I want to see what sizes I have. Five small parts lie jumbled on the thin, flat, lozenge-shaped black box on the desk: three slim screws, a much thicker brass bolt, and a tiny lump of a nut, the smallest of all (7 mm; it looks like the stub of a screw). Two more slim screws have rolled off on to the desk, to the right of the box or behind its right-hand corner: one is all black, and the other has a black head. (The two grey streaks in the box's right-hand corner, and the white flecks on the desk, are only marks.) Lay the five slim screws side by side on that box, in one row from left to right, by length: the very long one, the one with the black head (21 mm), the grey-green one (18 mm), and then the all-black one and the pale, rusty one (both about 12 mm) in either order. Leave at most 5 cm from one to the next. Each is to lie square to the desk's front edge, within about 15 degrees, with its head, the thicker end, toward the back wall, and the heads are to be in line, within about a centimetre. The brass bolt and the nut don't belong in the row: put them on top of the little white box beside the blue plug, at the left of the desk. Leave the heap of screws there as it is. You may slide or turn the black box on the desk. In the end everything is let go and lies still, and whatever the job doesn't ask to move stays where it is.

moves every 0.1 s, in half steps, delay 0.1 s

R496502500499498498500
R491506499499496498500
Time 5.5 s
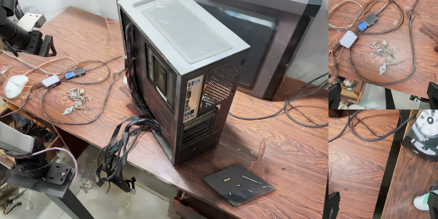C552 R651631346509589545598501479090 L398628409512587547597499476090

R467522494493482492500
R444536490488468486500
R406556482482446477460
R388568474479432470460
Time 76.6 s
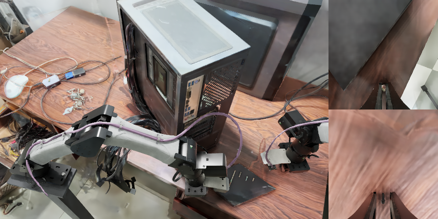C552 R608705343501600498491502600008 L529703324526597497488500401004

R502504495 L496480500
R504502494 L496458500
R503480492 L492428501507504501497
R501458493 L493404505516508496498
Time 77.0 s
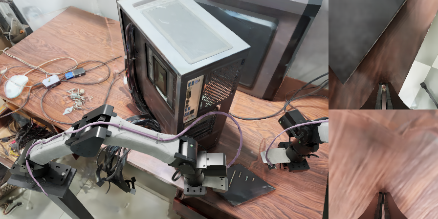C552 R608705343500600499491501600002 L528702324523597497488499401004

R496430489497490499499 L474418515543520495498
R487404488500482500499 L457424526571532493497
R457408483504452500499 L406428551591546500498
R434430464503422501499 L369434576600552507498
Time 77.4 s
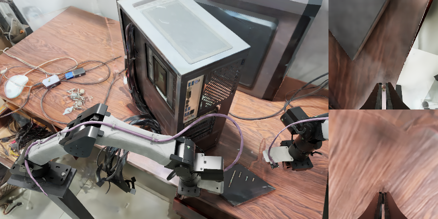C552 R608699342501600497488503599002 L521698325520597512478517404004

R411460439499390498499 L342430611576538506497
R401472432499374498499 L339422629549522500497
R408482442503378501499 L342418643517494484498
R419488453503388503499 L348422643500474472498
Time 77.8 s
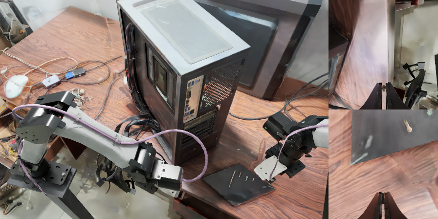C552 R593696334503600497440504580002 L489694337513591539455540420004

R446504472503420503499 L353438639479438459498
R462518485503444503499 L355454632464410452498
R478518498503468503499 L355470632455386451497
R487514499503480503499 L352478631453372452498
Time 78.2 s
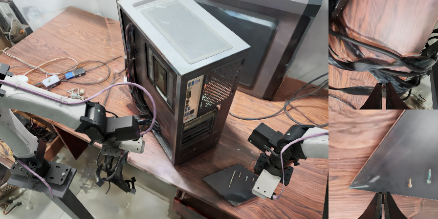C552 R584698330504600497415504552002 L459687362513593534492535407004

R488504503504488505499 L350484631458374459498
R490500502503490503499 L345490629463380467497
R492496501503492503499 L343492630471392475498
R492494501503492501499 L344494632478402478498
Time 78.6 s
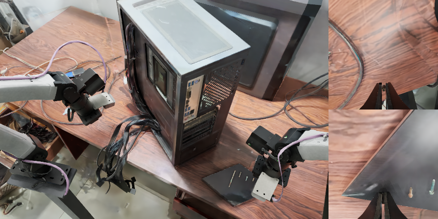C552 R583701330503600498413504549002 L430686387509597524564512424004

R493492499503492501499 L352490646487412484498
R493492499503492501499 L356488661497418486498
R493490499503494501499 L359490675505424491498
R495490498503494501499 L358494682509428494498
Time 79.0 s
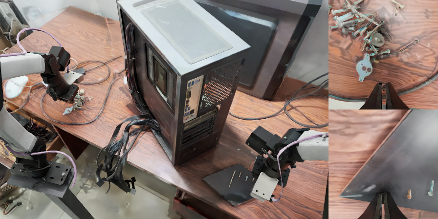C552 R583701330503600499412503548002 L403688409504599516595501469004

R497490499 L368500680514434497498
R498490501 L373504676516438498498
R498490501 L401508639515450500498
R498490501 L420510607513460501498
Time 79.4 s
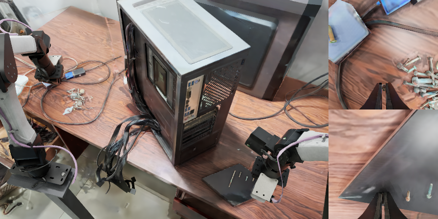C552 R582701330503600499411503546002 L382692436500598520600499504004

R500492500 L454512564510474503498
R501494502 L471512540508482503498
L481508523506488504498
L482502520506492504498
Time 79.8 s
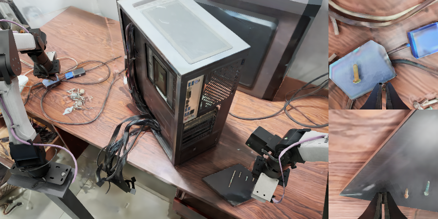C552 R582700329502600500411502546002 L376696445499597522599498516004

L483500517506494504498
L484502515504494505498
L486500512504496505498
L485500510504496505498
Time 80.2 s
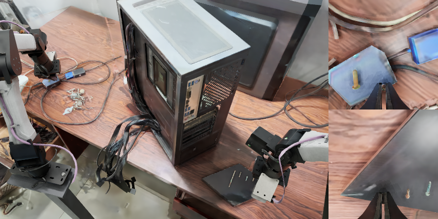C552 R582700329503600499411503546002 L376697446498597524599498517004

L486498508504496505498
L485498506501496504498
L484498504501496504498
L487498505
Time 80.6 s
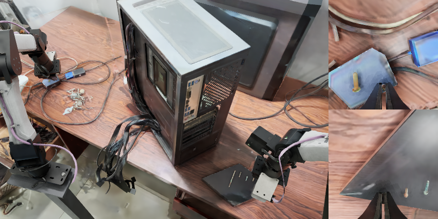C552 R582700330502600500411502546002 L375697447498597524599498517004

L490498506
L496498506
L498496505
L500494504
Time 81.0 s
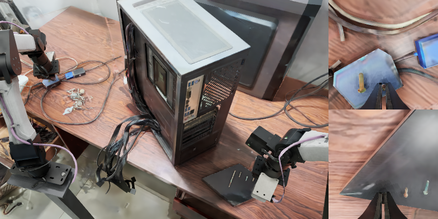C552 R582700330502600500411502546002 L374697447496597524598499518004

L500494506
L500494504
L500496504
hold
hold
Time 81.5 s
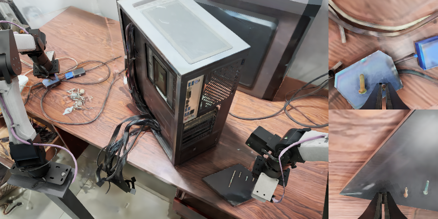C552 R582700330502600500411502546002 L374697447496597525598499518004

hold
R500504500 L501502502
R500506500 L500504500
R500510500 L500506500500500500514
R500514500 L500508500500500500511
R500516500500500500514 L501506497498500501508
R501516497497500499510 L501506497
R503514497497500499507 L500492496
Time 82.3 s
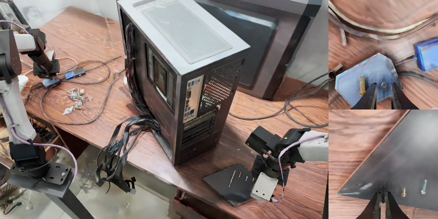C552 R582700330502600500411501546009 L374697448496597526598499518014

R504512494 L502478495
R502496495 L503452490
R504482494 L504430483
R512462493497504499500 L507406469499500498540
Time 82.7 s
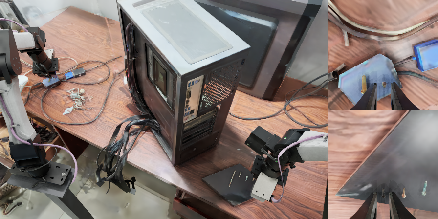C552 R582700330502600500411502546012 L374695448496597525598499519014

R520444492499510498500 L509384458500500500540
R550432486500526500540 L510384460503500501540
R582430478500542500540 L509398464503500501537
R616426466497560497540 L507436469500500500528
